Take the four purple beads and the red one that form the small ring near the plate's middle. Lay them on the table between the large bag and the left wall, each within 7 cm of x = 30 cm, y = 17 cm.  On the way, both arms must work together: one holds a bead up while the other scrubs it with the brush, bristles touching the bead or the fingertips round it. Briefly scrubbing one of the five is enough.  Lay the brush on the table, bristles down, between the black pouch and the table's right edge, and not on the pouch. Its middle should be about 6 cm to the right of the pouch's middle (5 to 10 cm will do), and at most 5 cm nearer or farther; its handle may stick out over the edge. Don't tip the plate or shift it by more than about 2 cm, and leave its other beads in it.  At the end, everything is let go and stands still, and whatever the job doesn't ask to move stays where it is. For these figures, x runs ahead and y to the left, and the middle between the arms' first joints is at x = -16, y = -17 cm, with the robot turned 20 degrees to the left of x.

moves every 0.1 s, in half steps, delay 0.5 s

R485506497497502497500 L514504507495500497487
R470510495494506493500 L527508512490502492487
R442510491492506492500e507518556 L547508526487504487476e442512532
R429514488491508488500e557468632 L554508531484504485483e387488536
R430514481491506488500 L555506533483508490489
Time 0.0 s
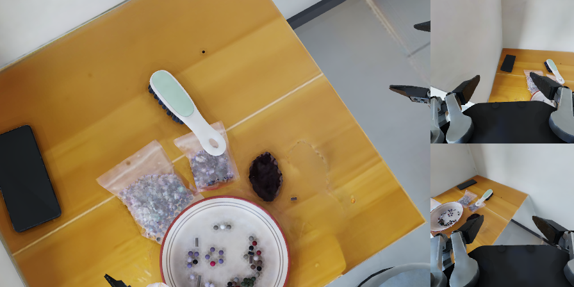C573 R563734353426558535541497591100e672696254 L454731269444555562574499567099e519701136

R434526472488504484491e554418724 L553508533483508490484
R432530473488506482491e506442729 L557512534481506488486e400498574
R433526476490506482493e461480696 L552508531483506490490e414500579
R430520479490504484491 L550512531483506488483
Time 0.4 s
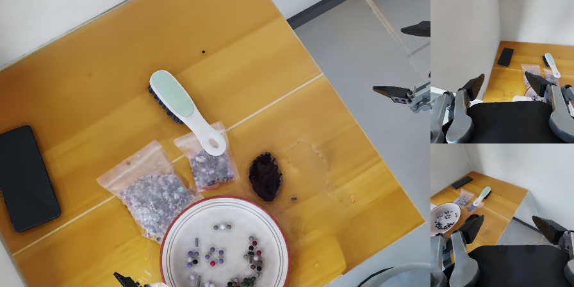C573 R553736354433564538548499588100e675693272 L463735273452567556575499567075e509702142

R427518484491506486492 L553520533482506486485
R428518492491508488495e399538614 L549518534483506488490e422484588
R426516490491506488491e389542596 L546526528483504488484e373418591
R427518494491508486492 L536530524479506490486
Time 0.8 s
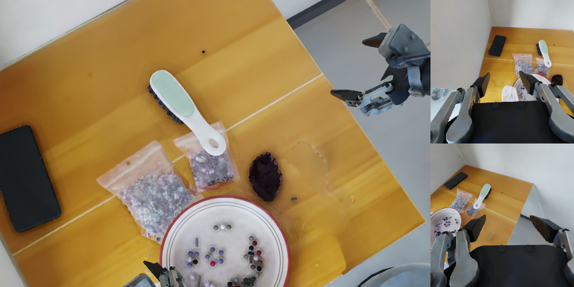C573 R541742350444575535554501584091e675687308 L475738277461579547577500564059e492702156

R426516492491508488494 L532532521480506492490
R426518492491510490492e379550536 L532536521481504490483e444446587
R429524494491510488493 L531544519479506488485e467468578
R431526493489510486495 L527546520481504488490
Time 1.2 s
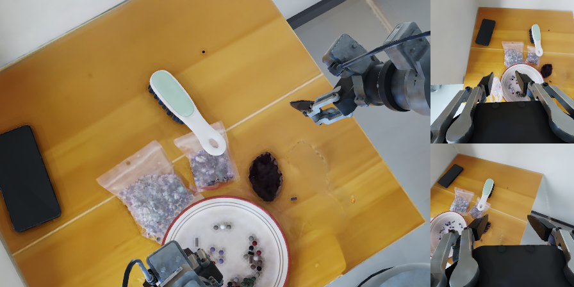C573 R529747347455583532560501580081e656695329 L487744283472589537578498562040e477697173

R433530493489510486491e388518522 L524552517480504486493
R435536494489512486492e396474555 L523558511480504486495e489486558
R442536497491510486494 L519556512481502488500e484474557
R449536503495508487491 L510552510481502490500
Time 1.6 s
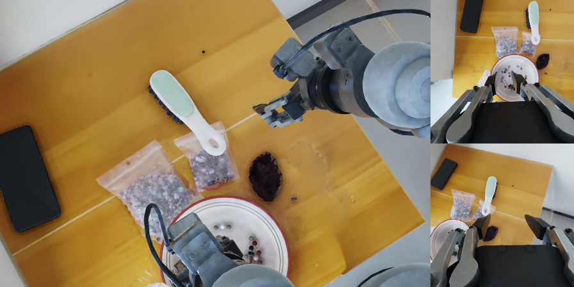C573 R515752345465589529566501575072e632704337 L495752286482595525581500559021e464687189

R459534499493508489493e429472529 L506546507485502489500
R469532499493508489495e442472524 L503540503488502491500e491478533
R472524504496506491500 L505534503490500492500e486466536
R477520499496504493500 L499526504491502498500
